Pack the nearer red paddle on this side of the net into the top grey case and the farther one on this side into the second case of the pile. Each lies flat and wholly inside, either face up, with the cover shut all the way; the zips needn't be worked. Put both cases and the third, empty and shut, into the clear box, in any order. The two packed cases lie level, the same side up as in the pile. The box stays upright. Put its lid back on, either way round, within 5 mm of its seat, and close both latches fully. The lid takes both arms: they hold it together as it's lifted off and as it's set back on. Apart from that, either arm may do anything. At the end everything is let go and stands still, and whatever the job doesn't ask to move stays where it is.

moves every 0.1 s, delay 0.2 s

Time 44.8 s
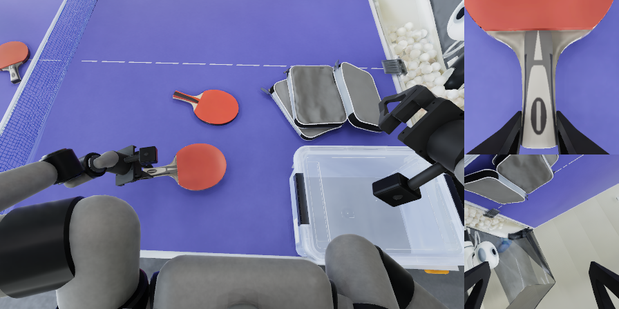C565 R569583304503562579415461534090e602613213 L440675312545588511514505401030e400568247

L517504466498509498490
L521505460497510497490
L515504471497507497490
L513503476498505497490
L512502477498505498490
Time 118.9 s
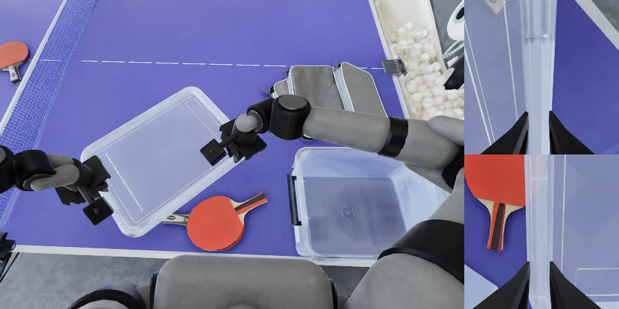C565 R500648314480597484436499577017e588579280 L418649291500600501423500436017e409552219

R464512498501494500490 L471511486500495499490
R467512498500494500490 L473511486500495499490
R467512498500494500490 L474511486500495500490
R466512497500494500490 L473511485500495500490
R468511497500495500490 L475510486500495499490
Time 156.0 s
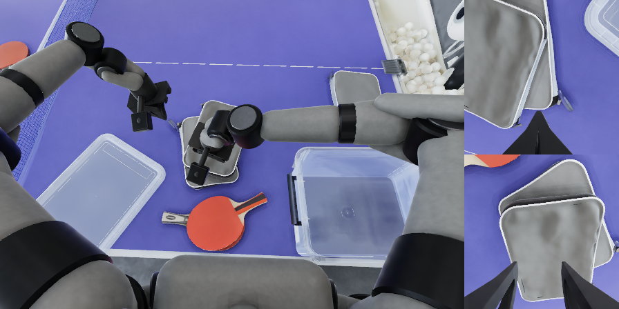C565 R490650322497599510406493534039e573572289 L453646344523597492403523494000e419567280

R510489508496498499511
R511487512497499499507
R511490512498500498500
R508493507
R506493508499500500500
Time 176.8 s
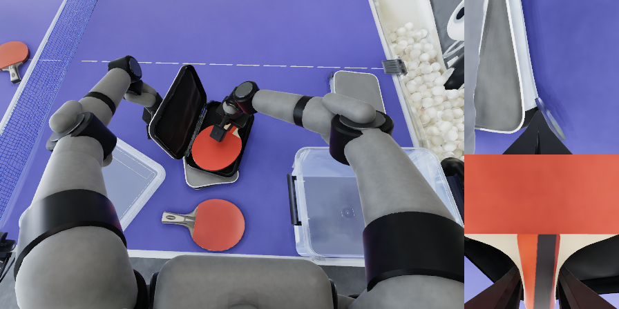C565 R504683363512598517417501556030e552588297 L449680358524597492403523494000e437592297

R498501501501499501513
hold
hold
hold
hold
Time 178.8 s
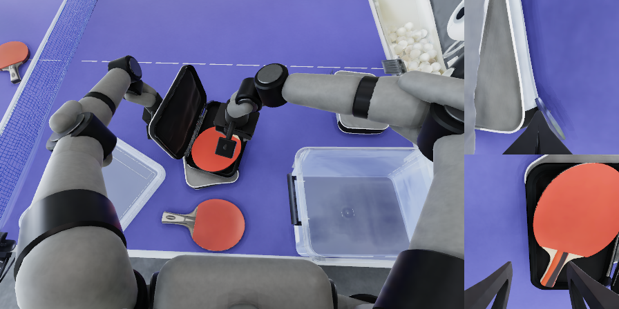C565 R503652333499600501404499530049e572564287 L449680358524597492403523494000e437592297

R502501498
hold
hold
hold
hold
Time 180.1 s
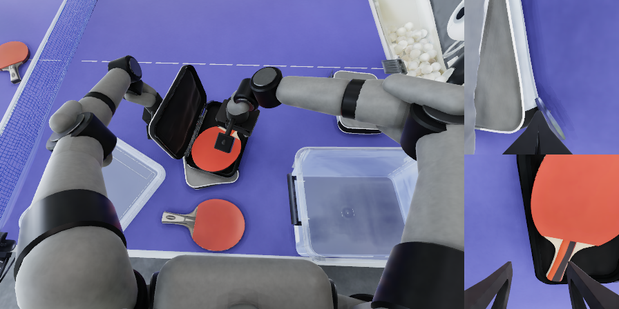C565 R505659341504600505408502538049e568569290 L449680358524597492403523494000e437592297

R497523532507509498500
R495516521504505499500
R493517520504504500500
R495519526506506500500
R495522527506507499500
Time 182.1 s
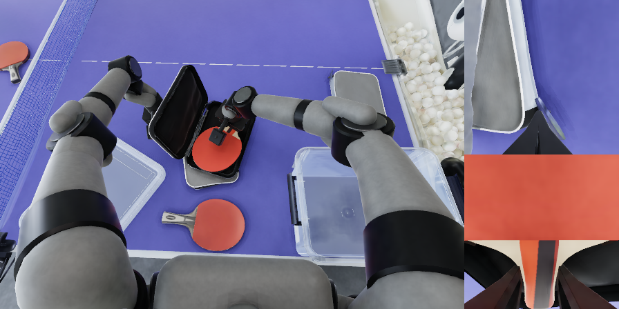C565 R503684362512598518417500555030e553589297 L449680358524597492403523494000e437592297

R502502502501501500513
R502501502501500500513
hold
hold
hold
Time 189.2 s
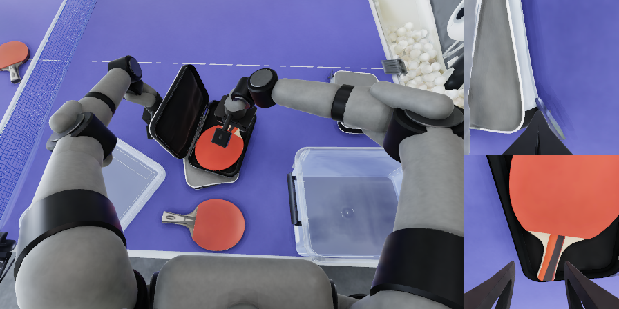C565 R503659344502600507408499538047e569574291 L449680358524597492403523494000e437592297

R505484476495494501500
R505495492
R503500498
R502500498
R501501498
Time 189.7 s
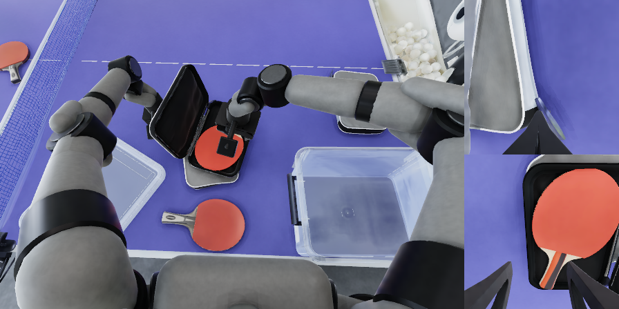C565 R504652334499600502404499530049e574568287 L449680358524597492403523494000e437592297

R502501498
R501500498
R501501499
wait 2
R506512507500500499491
R511524515500500499491
R513532520500500500494
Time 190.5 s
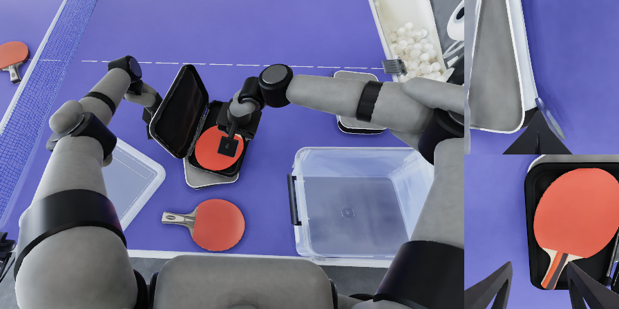C565 R505653334500600501405499530046e574569287 L449680358524597492403523494000e437592297

R506522513
R504520512500499501490
R506524517501499501490
R509530521501500501494
R506521513 Le505496502
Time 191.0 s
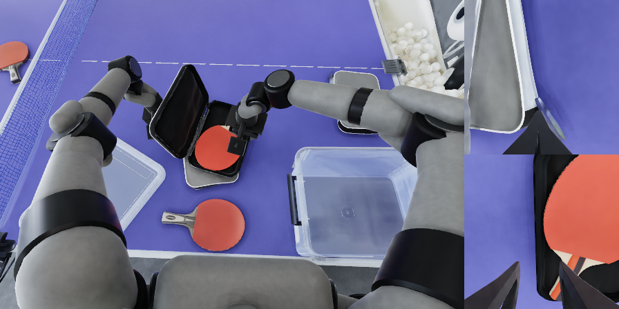C565 R510665340501600500405501530032e573575289 L449680358524597492403523494000e437592297

R503520512501499502493 Le506496502
R503524515501498502493 L501499502
R505525513 L500499502
R502527507
R497526506
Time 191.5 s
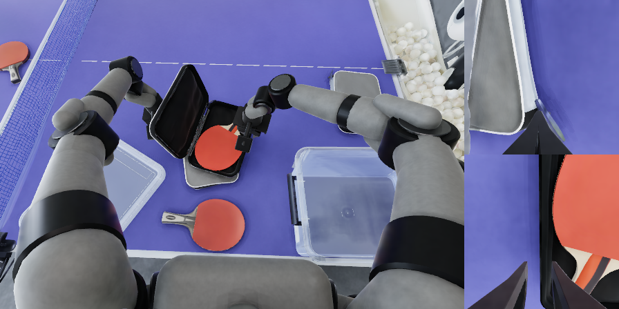C565 R517679348502600500405502530021e570584292 L449681358523597492403523494000e438591298

R495517503501499502479 L512500499
R497506500501499501479 L522500497
R498499502501499501492 L527500497
R499499503 L527497498
R499499503 L526498498
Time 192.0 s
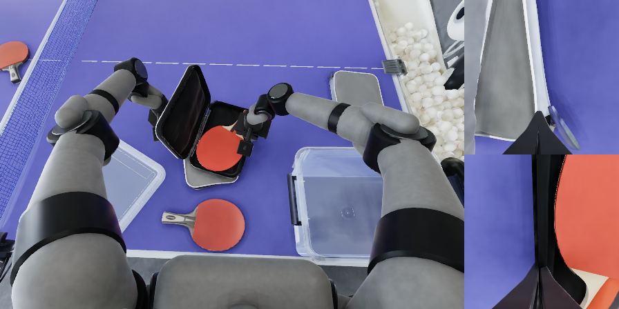C565 R516686349500600500405500530002e568590293 L455681357524597492403524494000e439590297

R499499502 L526499497
R499499502 L501494501
L478487505
L471487506
L472489505
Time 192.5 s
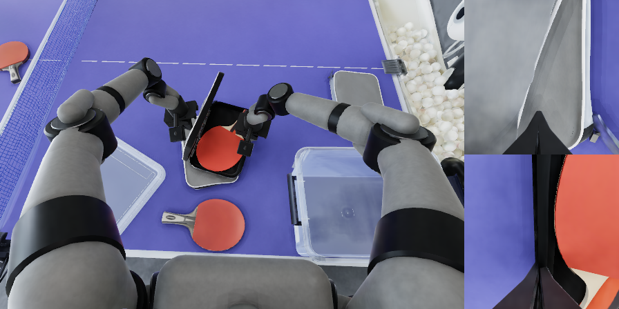C565 R516686349500600500404500529001e568590293 L464680357524597493403524495000e440587297

L474489504
L477491503
L487499497
L491500496
L490498498
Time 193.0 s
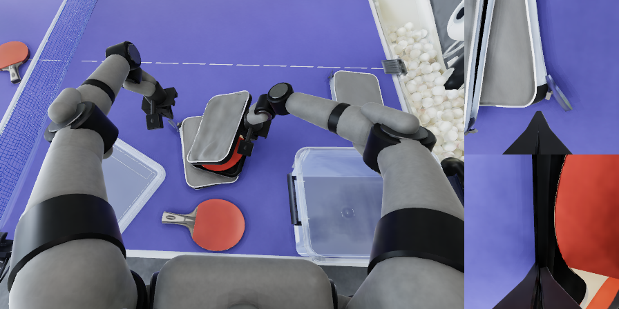C565 R516686349500600500404500529001e567590293 L450672362523597495403523495000e440587298

L489496500
L492498498
L496500497
L497500498
L497499498
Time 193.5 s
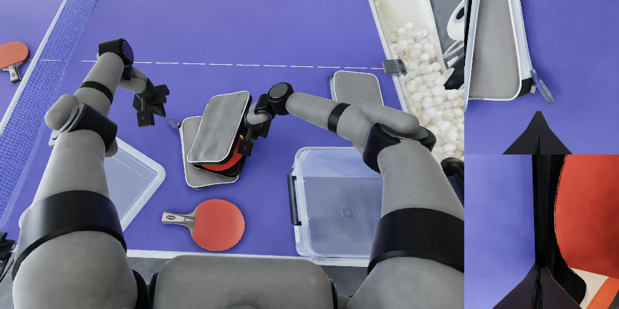C565 R516686349500600500404500529001e567590293 L444670363523597494403522494000e439589299

L497499498
L496499498
L498500498
L502501497
L503502497
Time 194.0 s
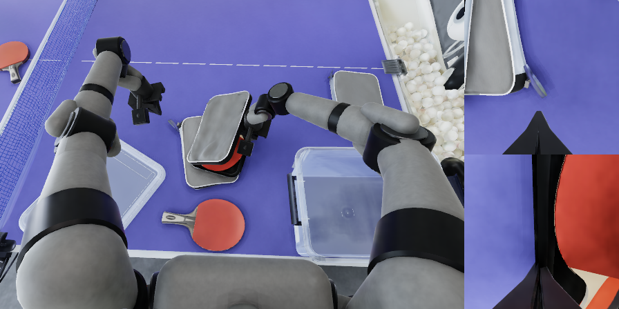C565 R516686349500600500404500529001e567590293 L441669364522597494403522494000e438592299

L503501497
L502501497
L502500497
L500500498
L500501498e497503498
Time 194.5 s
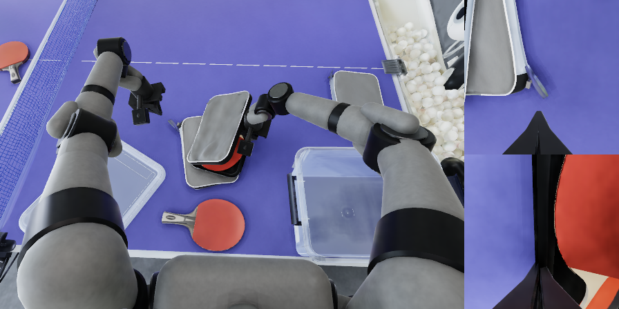C565 R516686349500600500404500529001e567590293 L442669364524597494403523494000e438593299

hold
hold
hold
hold
R500485499500502500500
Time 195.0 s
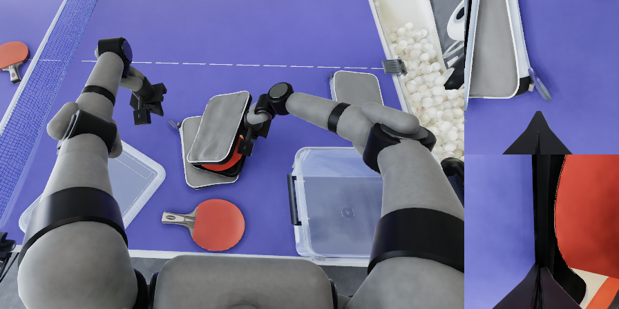C565 R516686349500600500404500529001e568589293 L443669363524597493403524495000e438593299

R501469499500504500500
R503453499500509499500
R507447500500513498500
R509443497500515498500
R510441496500517499500
R514445493500517499500
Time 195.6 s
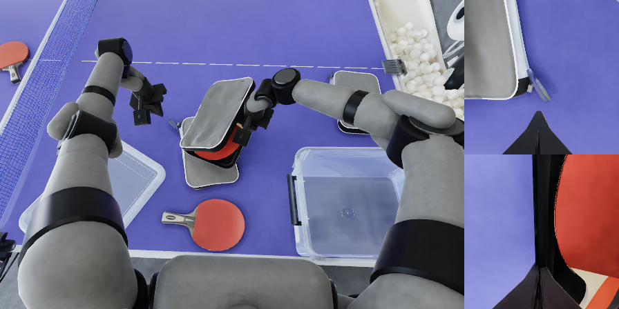C565 R515667348499600500409499542001e573579290 L443670363523597493403523495000e438593299

R517450491500517498500
R523459486500516498500
R526466480499515499500e523476473
R531478476499514499500e525481470
R533486475499513499500
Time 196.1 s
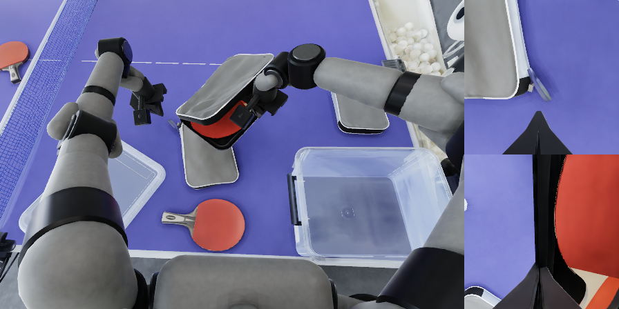C565 R521642342499600501426498567001e581562279 L443669363524597493403523495000e438593299

R528491479499510499500
R527494480500508500500
R528497478500508500500
R531498474500509500500
R521499485500507500500
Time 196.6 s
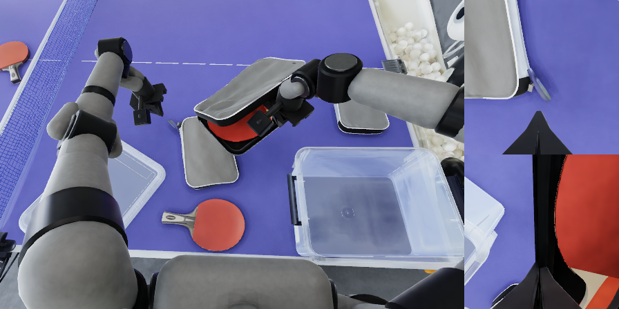C565 R534638331500600500437500578001e590555266 L443669363524597493403523495000e438593299

R520498485500507500500
R523498480500507500500
R531500473500509500500
R523499483500507500500
R520498484500506501500
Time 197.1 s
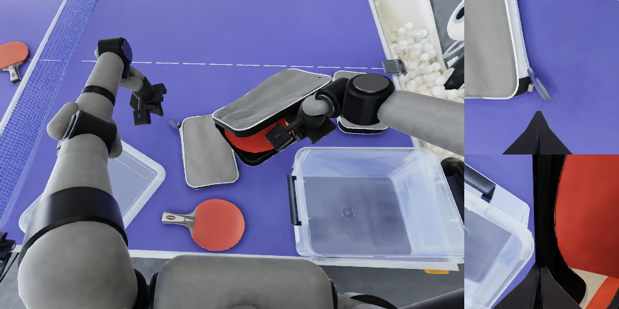C565 R544638321501600500445500584001e594552255 L443669363524597493403523495000e438593299

R522498479500507501500
R530500473500509500500
R521499483500506500500
R520498485501506500500
R523499479501506500500
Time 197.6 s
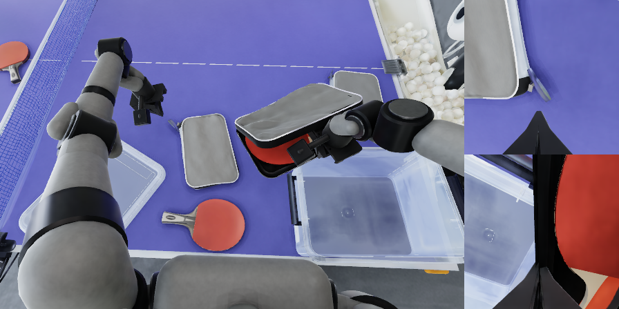C565 R556638311500600499456501590001e598550239 L443669363524597493403523495000e438593299

R530500473500508500500
R521499484500506500500
R519498484500505500500
R522500477500506500500
R529501471500509500500
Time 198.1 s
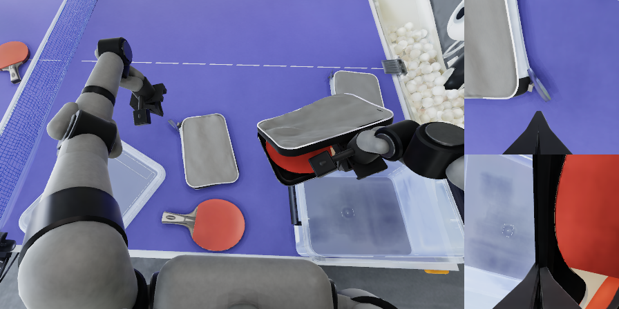C565 R566638303500600501466499594001e598550225 L443669363524597493403523495000e438593299

R521499481499506500500
R519498482499505500500
R523500477499506500500
R530501471499509499500
R519500480499506500500
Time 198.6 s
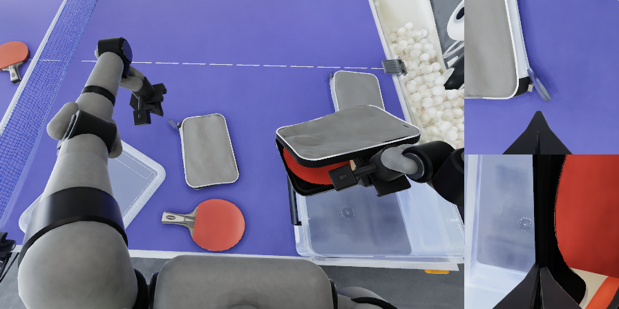C565 R576638293500600501475499597001e596552211 L443669363524597493403523495000e438593299

R518499481500505500500
R522500477499506500500
R528501472499509500500
R519501480499505501500e490514475
R517501483499505500500e492513480
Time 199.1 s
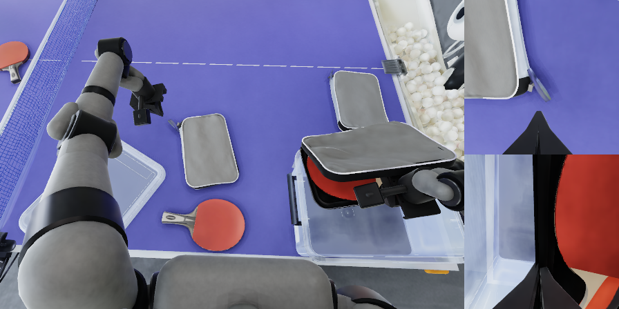C565 R587638282501600501486499599001e591556196 L443669363524597493403523495000e438593299

R515499486499504500500
R514498487500504500500
R511500488500503500500
R511500489499503500500
R508500491
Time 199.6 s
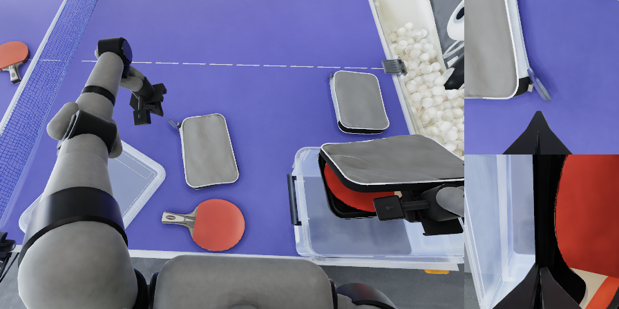C565 R594638275500600501494499600001e587560187 L443669363524597493403523495000e438593299

R507500492499502500500
R506500493
R507500492499502500500
R506500493
R505500494499502500500
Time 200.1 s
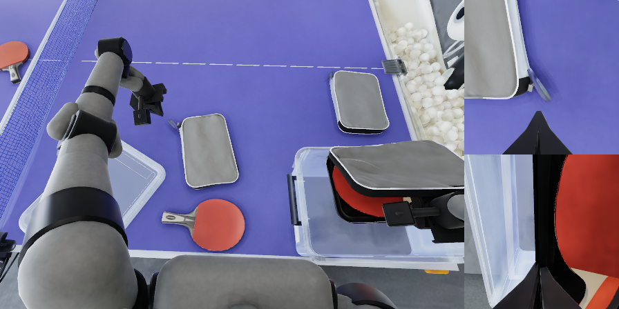C565 R598638272500600501497499600001e585562185 L443669363524597493403523495000e438593299

R503500495
R502500496
R502500497
R501500498
R501500498
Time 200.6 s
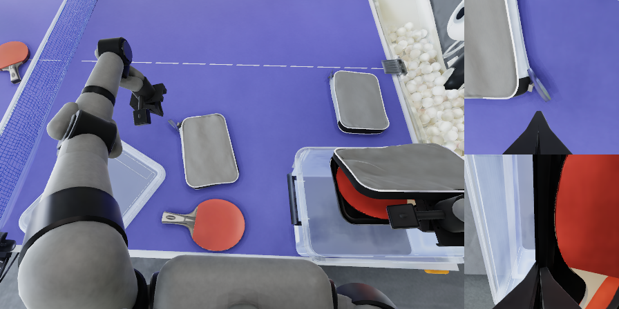C565 R599638271500600501499499600001e584562183 L443669363524597493403523495000e438593299

hold
hold
hold
R500515499
R500530499
R498539500
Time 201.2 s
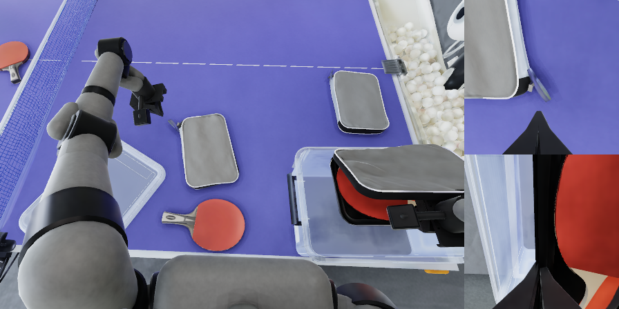C565 R599639270500600500499500600001e584562184 L443669363524597493403523495000e438593299

R499523501
R500522503
R500531503e512483529
R499540499e515481539
R498526498
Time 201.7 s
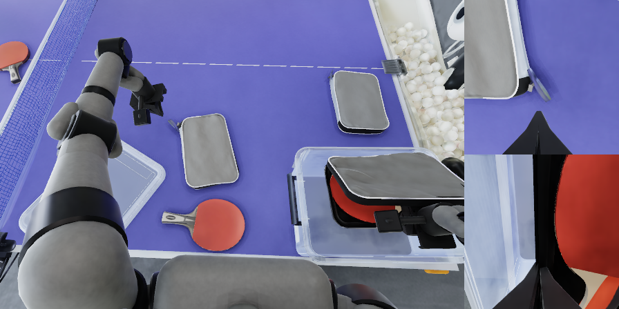C565 R600654270500600501499499600001e589559192 L443669363524597493403523495000e438593299

R498526498
R498532501
R497540499
R495526498
R497525500
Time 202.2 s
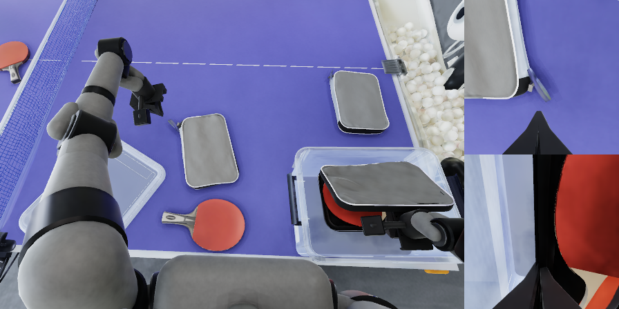C565 R600668270500600501499499600001e595555206 L443669363524597493403523495000e438593299

R498531501
R497536497
R495533495
R497532496
R498526499e509517521
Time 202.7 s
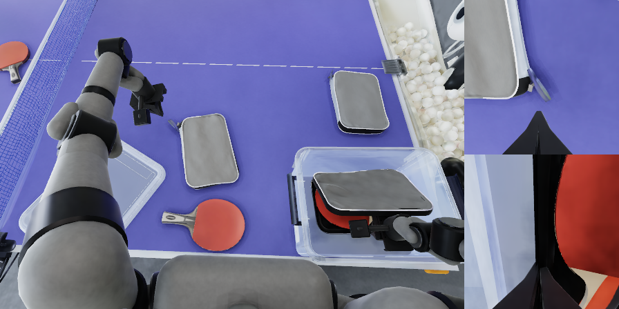C565 R600682271500600501499499600001e600557224 L443669363524597493403523495000e438593299

R496520499e508515512
R497512489498500500514
R498508485497501500514
R498502496500500500511
R498501498
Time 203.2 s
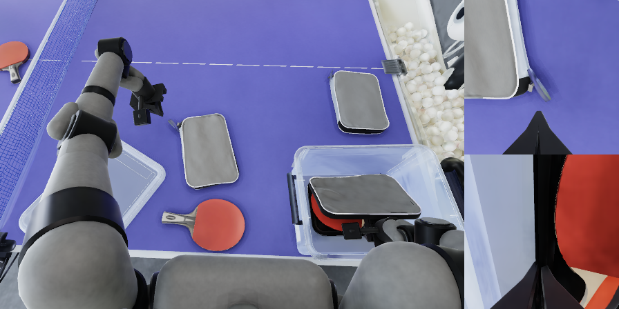C565 R600691271500600500499500600008e603562233 L443669363524597493403523495000e438593299

R497501498
R497501498
R498501499
R499486499
R499471498
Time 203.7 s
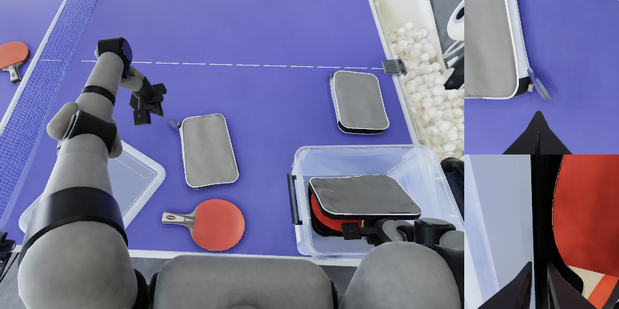C565 R600691271500600501499499600014e603562232 L443669363524597493403523495000e438593299

R502472499
R502471500
R499468498
R500463500
R502463499
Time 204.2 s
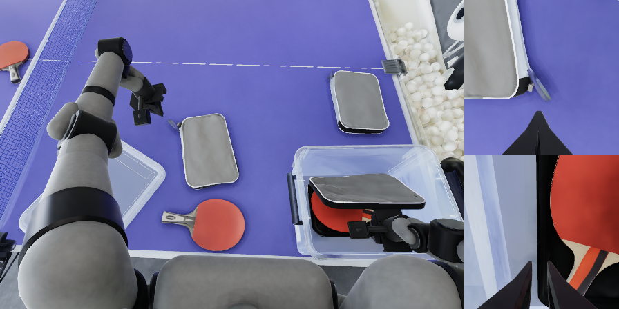C565 R599680270501600501498499600014e600556221 L443669363524597493403523495000e438593299

R501461500
R501461500
R502474499
R500474499
R497469499
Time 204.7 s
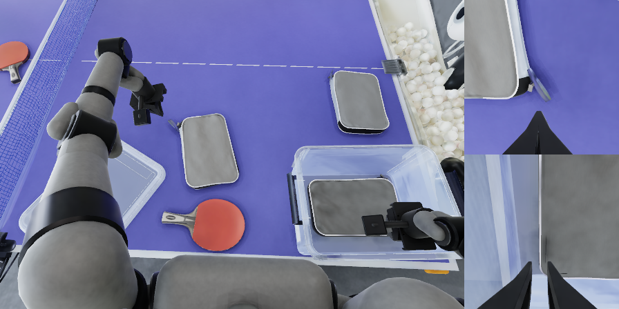C565 R600661271501600501499499600014e592552203 L443669363524597493403523495000e438593299

R497462502
R490468504500495501500
R479472507499491501500
R472484511499488501505 L501494487501496500500
R471495513500487501505 L503489473501493500500
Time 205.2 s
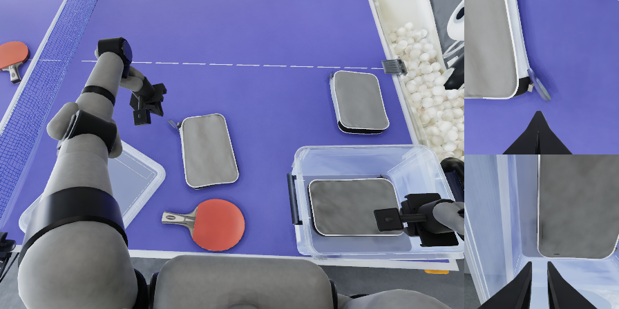C565 R598646272502600501495499600014e587552194 L443669363524597493403523495000e437592298

R471501512499487501500 L495481464502487502500e457440460
R469501513499486501500 L487474457502482503500e449437450
R469502514499486500500 L488476447500480502500e451440444
R470503514499486500500 L489481441498480501500e458447443
R471502514499486500507 L489481450499483501500e469458449
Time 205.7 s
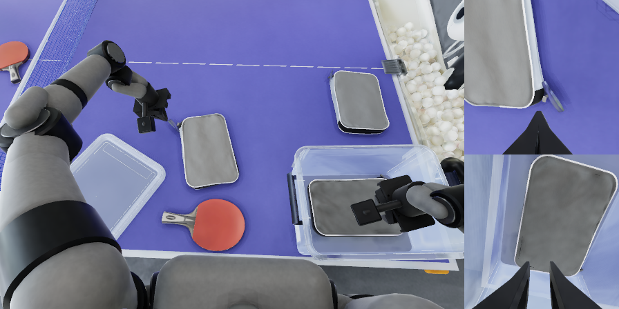C565 R582644280500600501471499596018e591552199 L448665351525597497404525489000e426577287

R471502515499486500507 L494479467503487501500
R470502515499486500500 L500480473503490501500
R470503515499486500500 L501483469502491500500
R470503514500487499500 L498485469502490501500
R470503514500486499500 L498484468502490501500
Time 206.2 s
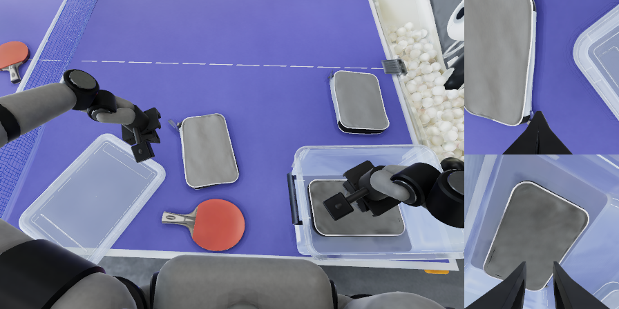C565 R570645287500600501452499588024e596552211 L447658331525597501408524470000e413561268

R467502515499485500507 L499488483502494501500
R467503516499484500507 L497495497501497501500
R472503512499487500500e497497537 L496500504
R474504512498488499500e493496537 L497500503
R470498520501485499500 L497500502
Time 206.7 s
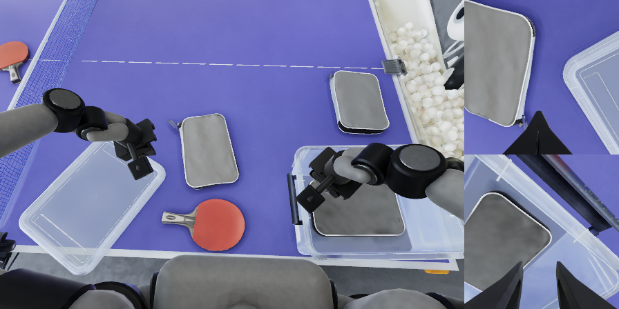C565 R554646295500600501432499573030e600553228 L447653321525597505411524462000e410555255

R468498518501485500500 L498500502
R470504512499487501506 L499500502
R469504514499486500506
R471503513499486500500
R471504511498486500500
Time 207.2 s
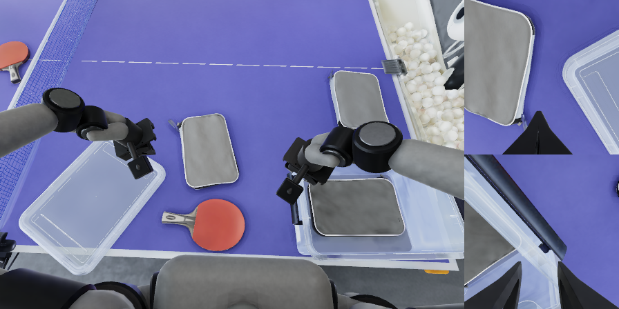C565 R539646305500600502416499555035e597553247 L446653321524597505411524461000e410555255

R471504514498486499500
R472503513499487499500
R471504511499486499507
R471504513499485499507
R473503514499486499500
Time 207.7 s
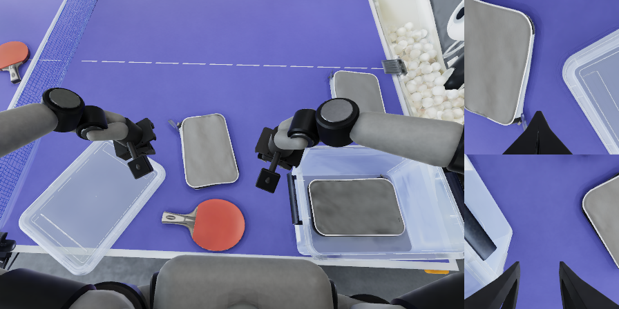C565 R526647311499600502407498537037e592557263 L446653321524597505411524461000e410555255

R472504511499486499500
R471504514499486499500
R472503513499487499500
R472503513499486499506
R473504513499486499506
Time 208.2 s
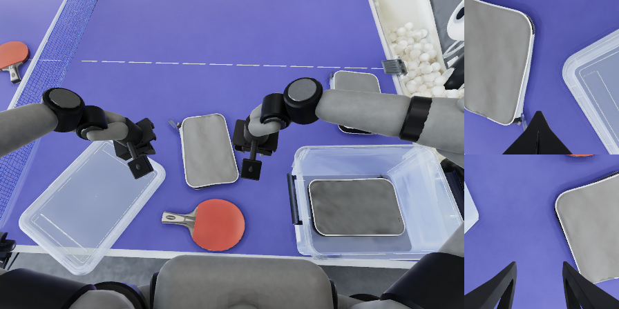C565 R512648319499600501401498514041e584562277 L446653321524597505411524461000e410555255

R473503512500488499500
R484503505500492499500
R488502505500493499500
R489502507500494498500
R488502508500494498500
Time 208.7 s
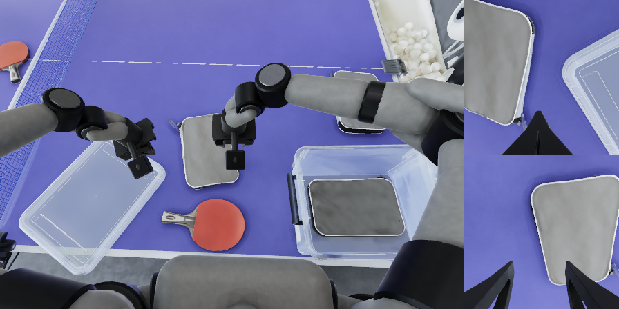C565 R500649325498600501400498495047e575568287 L446653321524597505411524461000e410555255

R488501504499494499500
R493501505500495499500
R495501504500496499500
R495502503500497499500
R495501503500497499500
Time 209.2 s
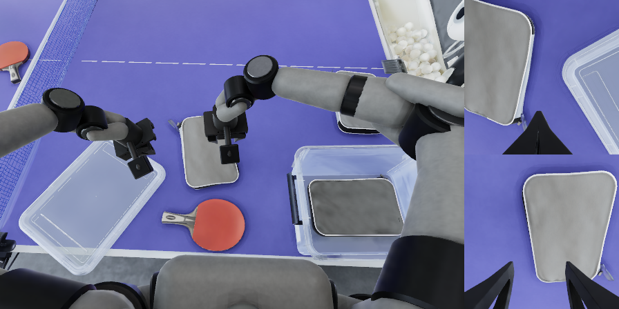C565 R495649328499600501401499486047e570570290 L446653321524597505411524461000e410555255

R495501503500496499500
R496501503500497499500
R499501502
hold
R502500501
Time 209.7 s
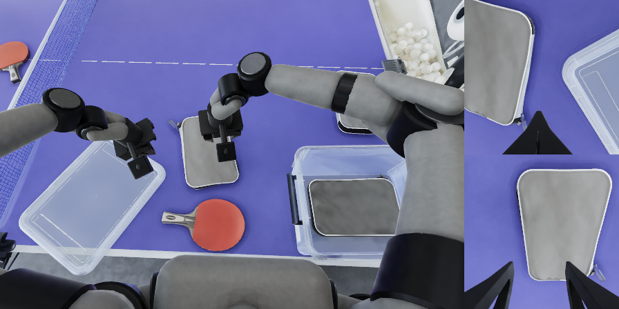C565 R493649329498600501401499483047e567571292 L446653321524597505411524461000e410555255

R502500501
hold
hold
hold
hold
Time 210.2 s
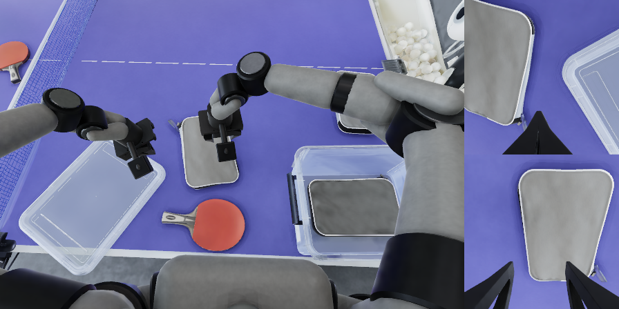C565 R493649330499600501402500483047e567572292 L446653321524597505411524461000e410555256

R506513507500501499486 L503514505
R511525514500501498486 L506527511
R514532516500502497493 L510535513
R507522508 L509524509
R506521507500501500484 L509522511
R509526512500502499483 L509527515
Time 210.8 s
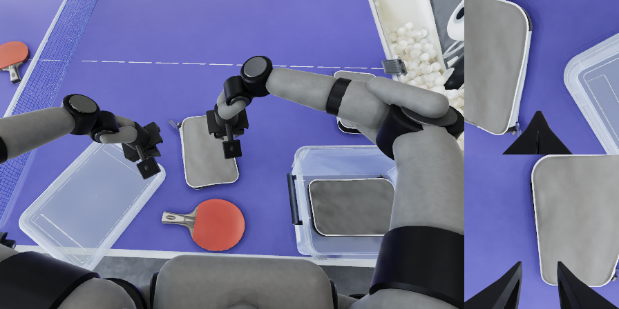C565 R498658335504600502401504485032e566577293 L448664324523597504411522460000e411560263

R513532516500503498491 L511533517
R507522509 L511524508
R503522506500500501486 L510522509
R504527510501501500486 L509526513
R507530510 L509528515
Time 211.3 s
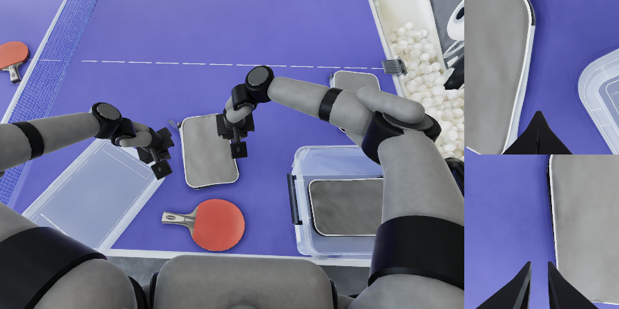C565 R503670341507600503401508487005e563585295 L451677329523597504411522460000e414570273

R503533505 L513532506501502498500
R498534503499500501500 L511531507
R495524499 L507521505
R494524497 L506508502
R493529499 L503499504
